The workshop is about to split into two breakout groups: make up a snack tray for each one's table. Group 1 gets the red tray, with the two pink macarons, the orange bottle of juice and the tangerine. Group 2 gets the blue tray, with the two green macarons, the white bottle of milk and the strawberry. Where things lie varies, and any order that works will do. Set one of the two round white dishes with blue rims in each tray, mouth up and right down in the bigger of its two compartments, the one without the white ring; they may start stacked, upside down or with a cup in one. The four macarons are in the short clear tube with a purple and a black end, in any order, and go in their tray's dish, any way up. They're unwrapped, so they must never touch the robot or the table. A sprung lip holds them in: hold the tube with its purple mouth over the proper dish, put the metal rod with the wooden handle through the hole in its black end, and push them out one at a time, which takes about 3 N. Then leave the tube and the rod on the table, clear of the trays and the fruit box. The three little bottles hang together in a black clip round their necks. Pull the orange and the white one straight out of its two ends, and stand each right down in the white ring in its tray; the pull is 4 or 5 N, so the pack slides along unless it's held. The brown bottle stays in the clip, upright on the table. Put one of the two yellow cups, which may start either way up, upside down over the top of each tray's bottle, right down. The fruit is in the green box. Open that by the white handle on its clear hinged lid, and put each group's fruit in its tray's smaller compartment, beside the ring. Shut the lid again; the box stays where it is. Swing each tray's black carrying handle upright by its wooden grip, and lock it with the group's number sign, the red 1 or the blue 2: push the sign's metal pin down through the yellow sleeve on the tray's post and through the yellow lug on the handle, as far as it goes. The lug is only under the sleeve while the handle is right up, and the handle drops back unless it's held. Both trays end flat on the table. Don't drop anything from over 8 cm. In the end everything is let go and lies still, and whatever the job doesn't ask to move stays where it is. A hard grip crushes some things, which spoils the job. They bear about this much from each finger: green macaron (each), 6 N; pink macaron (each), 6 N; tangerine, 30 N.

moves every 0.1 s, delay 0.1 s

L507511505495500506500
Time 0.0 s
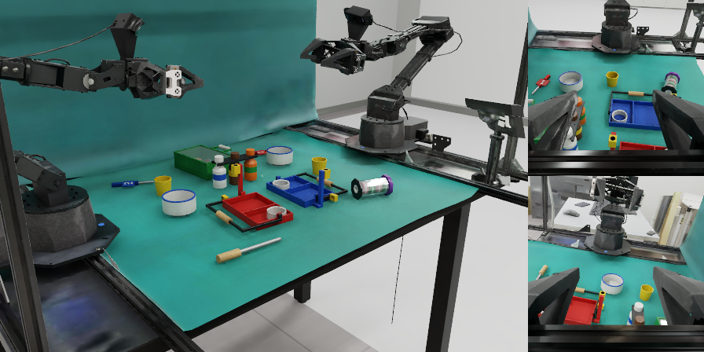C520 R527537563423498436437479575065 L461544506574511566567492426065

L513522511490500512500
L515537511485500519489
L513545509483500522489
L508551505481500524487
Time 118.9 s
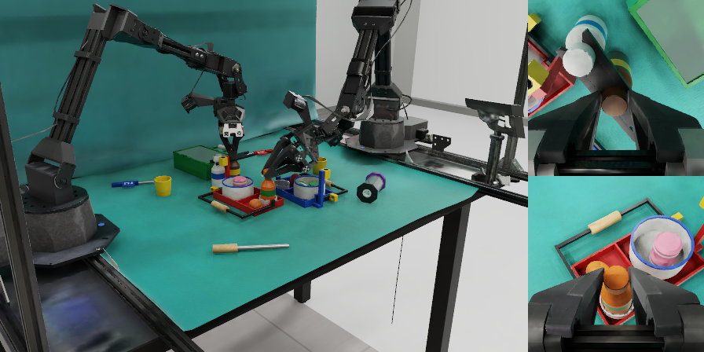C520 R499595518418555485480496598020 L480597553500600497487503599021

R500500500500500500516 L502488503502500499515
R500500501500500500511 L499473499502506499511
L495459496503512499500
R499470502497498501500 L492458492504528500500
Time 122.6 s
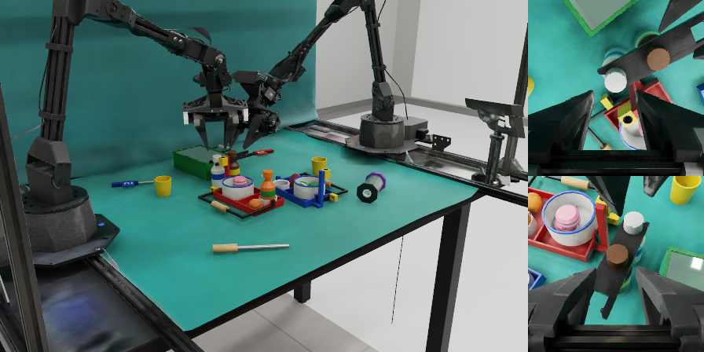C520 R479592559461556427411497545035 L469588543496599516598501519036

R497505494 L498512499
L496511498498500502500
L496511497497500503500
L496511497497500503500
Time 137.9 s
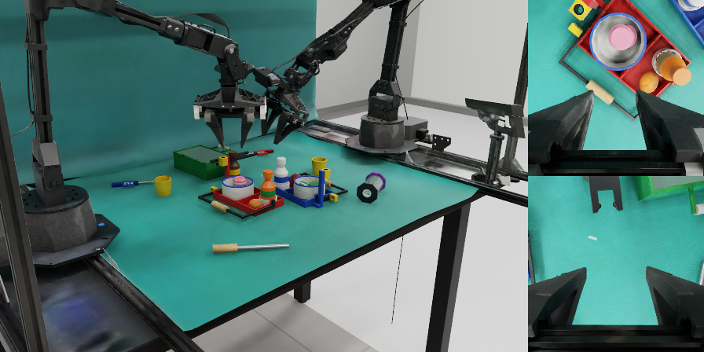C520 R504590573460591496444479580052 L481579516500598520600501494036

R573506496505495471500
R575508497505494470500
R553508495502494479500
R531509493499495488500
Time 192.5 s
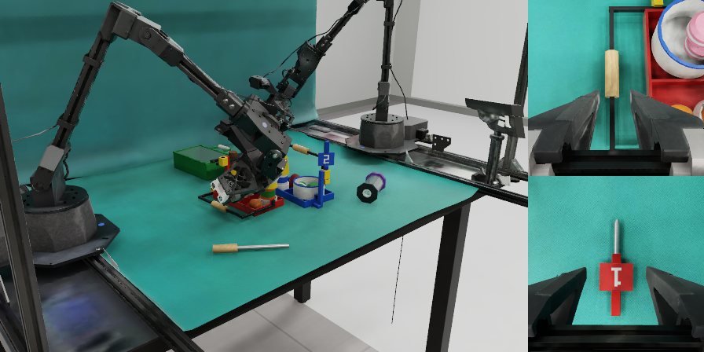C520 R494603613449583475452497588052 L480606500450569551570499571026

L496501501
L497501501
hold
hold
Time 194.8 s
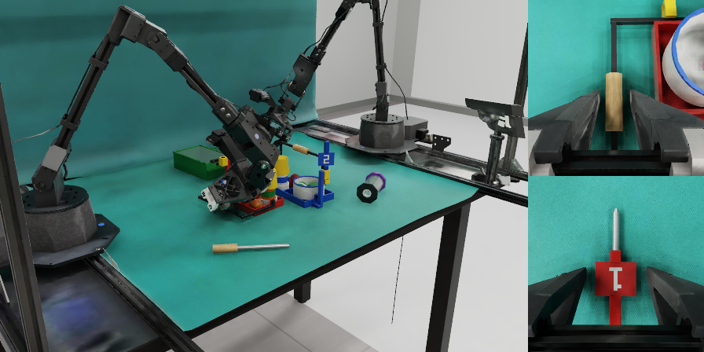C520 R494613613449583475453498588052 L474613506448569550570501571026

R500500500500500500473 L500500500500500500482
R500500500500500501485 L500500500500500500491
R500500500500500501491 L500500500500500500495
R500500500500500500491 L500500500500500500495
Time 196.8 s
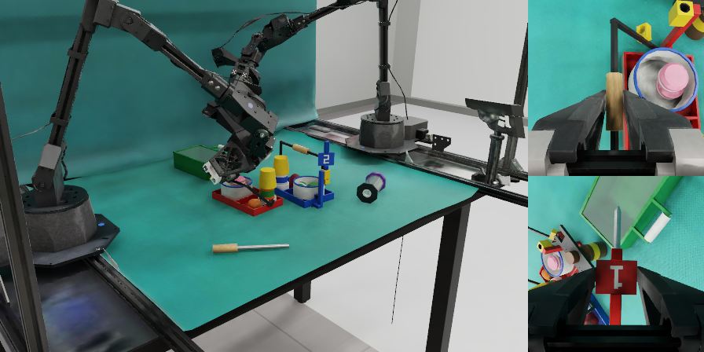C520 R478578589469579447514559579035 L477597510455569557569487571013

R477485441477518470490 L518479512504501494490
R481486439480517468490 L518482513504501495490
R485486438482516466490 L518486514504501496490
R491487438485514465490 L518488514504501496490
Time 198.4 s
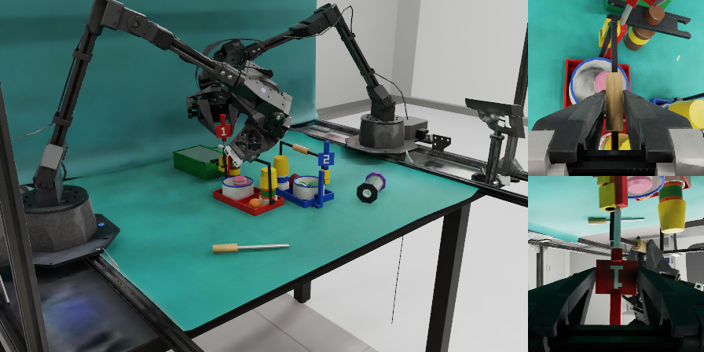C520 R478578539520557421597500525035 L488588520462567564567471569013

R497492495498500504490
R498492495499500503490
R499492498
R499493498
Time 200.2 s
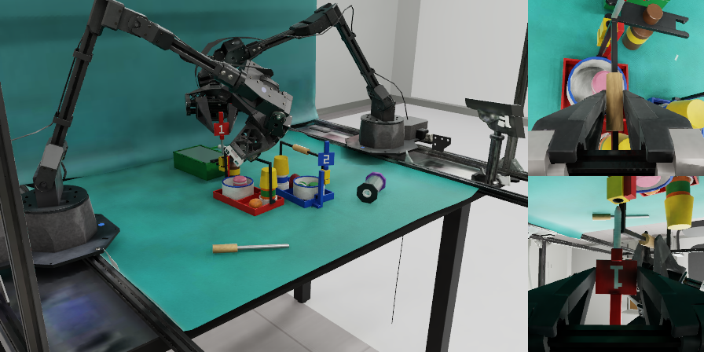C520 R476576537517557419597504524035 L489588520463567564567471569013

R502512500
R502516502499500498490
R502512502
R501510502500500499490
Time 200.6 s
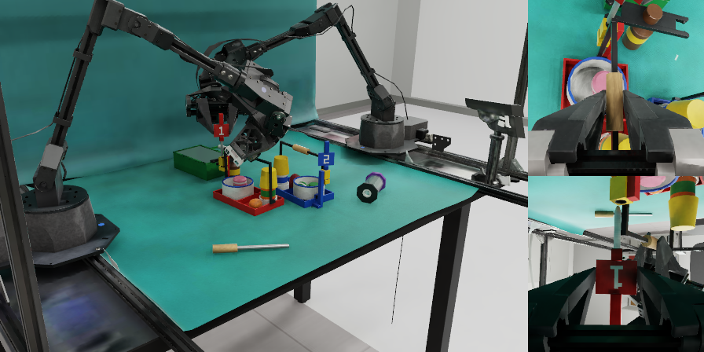C520 R477577537516555418597506523035 L489588520463567564567471569013

R502510502
R502510503
R502509502
R502509502
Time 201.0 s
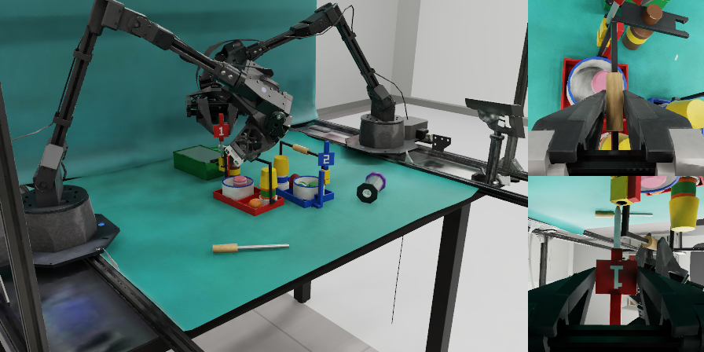C520 R476577537516555418597507523035 L489588520463567564567471569013

R502509502
R502509502
R501508502
R500507502
R500505501
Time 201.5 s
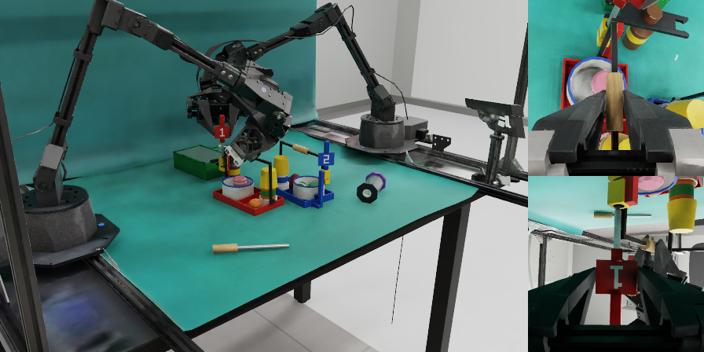C520 R477578537516555418597506524035 L489588520463567564567471569013

R500505501
R500503501
R500502501
hold
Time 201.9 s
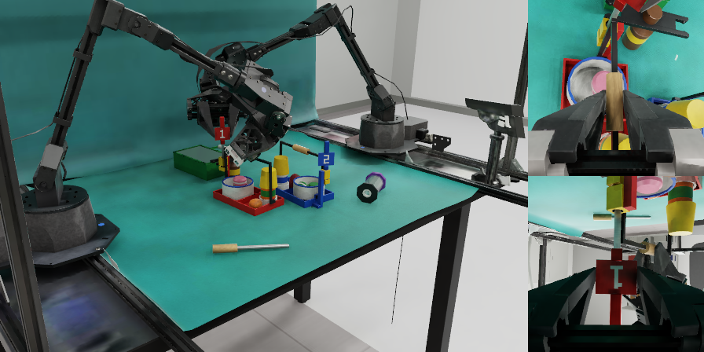C520 R477579537517555418597506523035 L489588520463567564567471569013

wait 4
R500508500
R501515500500500499490
R501518499
R500517499
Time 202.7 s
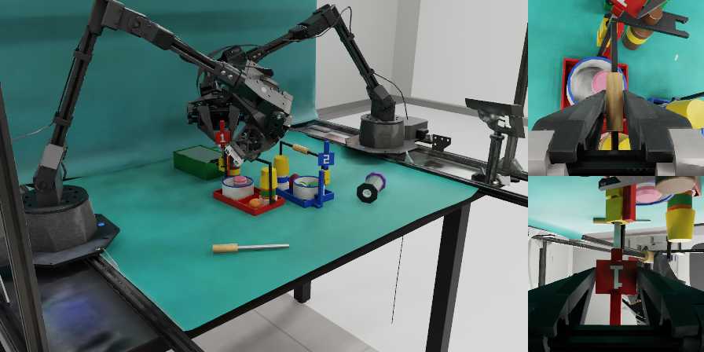C520 R477582537517555418597505523035 L489588520463567564567471569013

R500513499
R500511499500500501490
R500507499
R500503499
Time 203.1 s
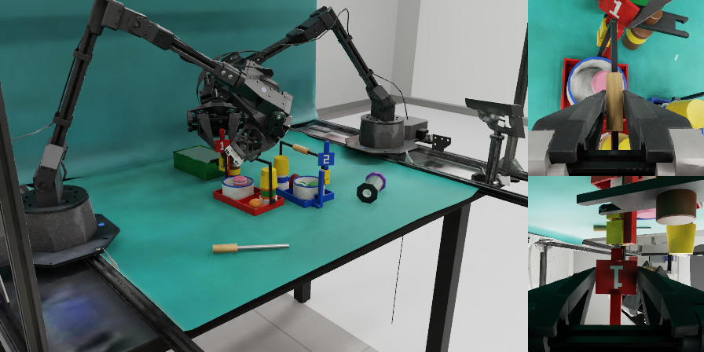C520 R477587537516555418597506523035 L489588520463567564567471569013

hold
hold
hold
R500500499500499500515 L500499500500500500514
R500500499500499500515 L500500500500500500514
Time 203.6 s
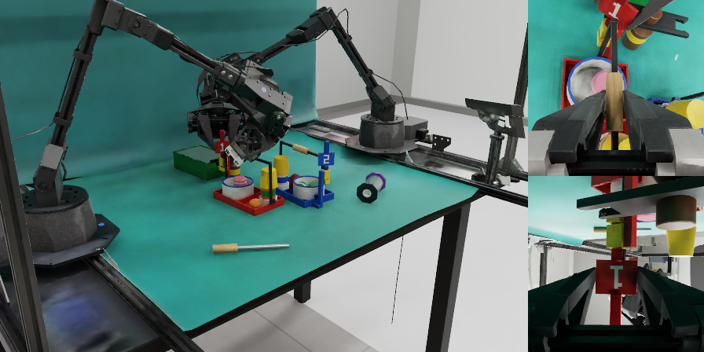C520 R477587537516555418597505523038 L489588520463567564567471569015

R500499499500500500511 L500500500500500500511
hold
hold
R500498499
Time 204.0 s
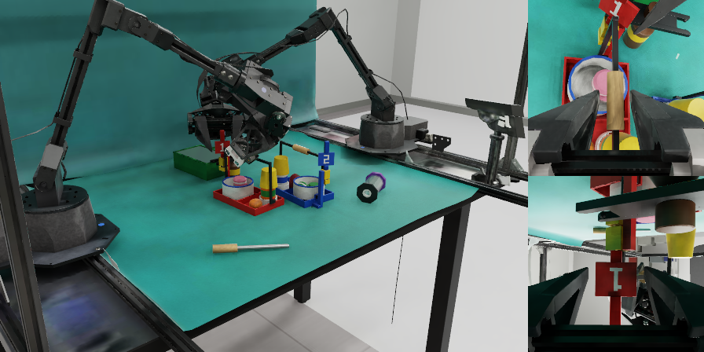C520 R477588537517555418597505523049 L489589520463567564567471569026

hold
R495484507500500503500 L507483493501500498500
R490469516499500506500 L516468485502500495500
R489463524499500504500 L518460476501501496500
R490460530500501503500 L516457471
R494471528501501500500 L509466476499501500500
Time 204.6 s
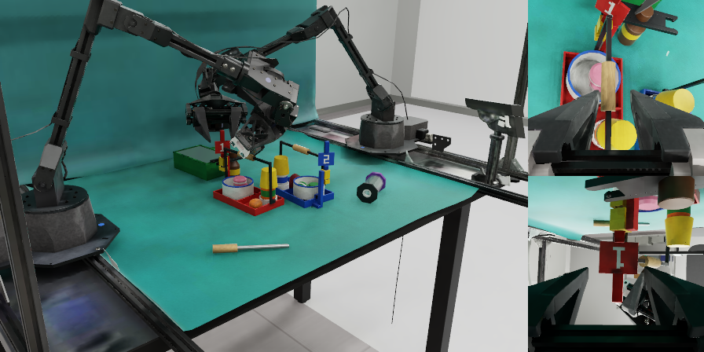C520 R475580543517554418597507524049 L493580514463567565566470568026

R498479522501501499500 L504474481499500502500
R500485512 L502482489
R500488505 L501488495
R499489503 L502491497
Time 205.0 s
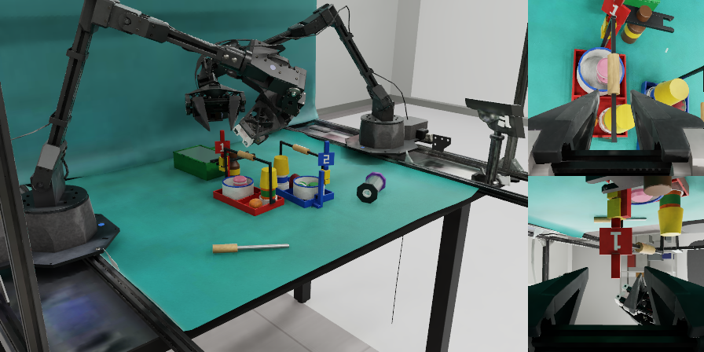C520 R475578548518555418597504524049 L494575510461566564567473569026

R498490503 L502492498
R498490503 L502493498
R499492502 L502493498
R499495501 L502494498
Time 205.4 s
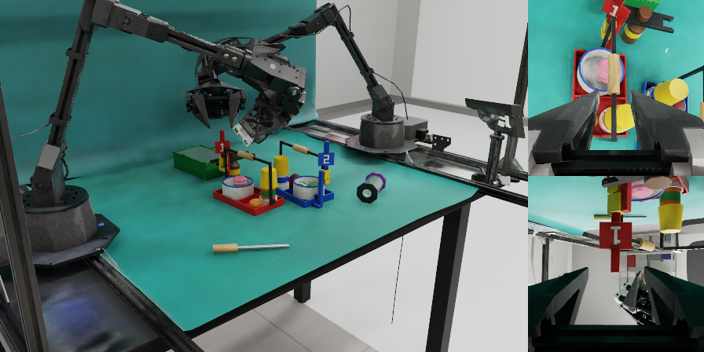C520 R475575548517555418597505524049 L494574510461566564567472569026

R499497501 L502496499
L501498499
hold
hold
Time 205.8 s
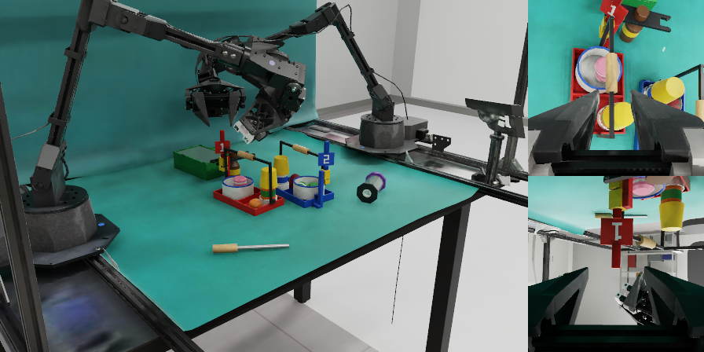C520 R475575548517555418597505524049 L494573510462567564567472569026

hold
hold
hold
hold
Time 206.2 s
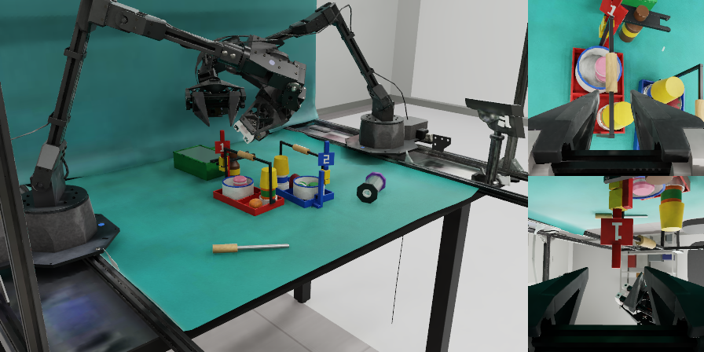C520 R475575548517555418597505524049 L494573510462567564567472569026

hold
hold
hold
hold
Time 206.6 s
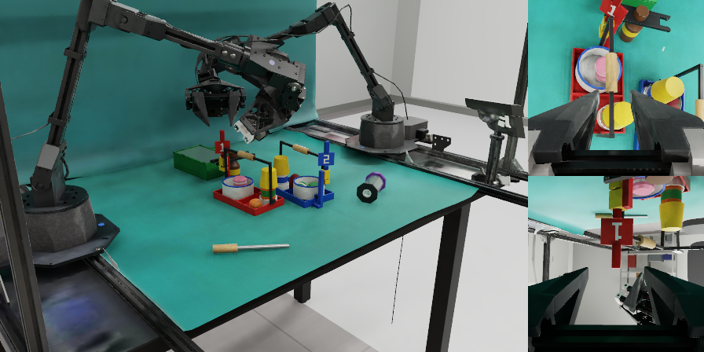C520 R475575548517555418597505524049 L494573510462567564567472569026

hold
hold
hold
hold
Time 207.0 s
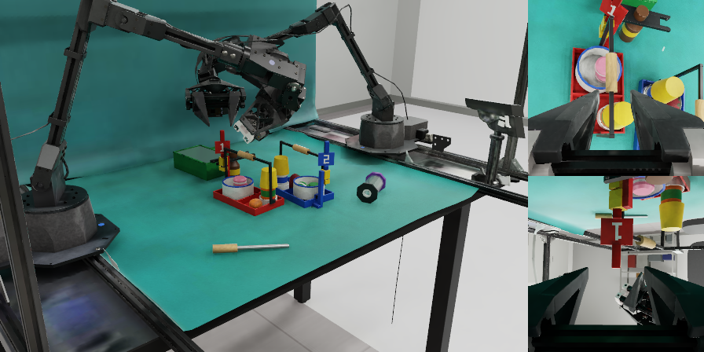C520 R475575548517555418597506524049 L494573510462567564567472569026

done
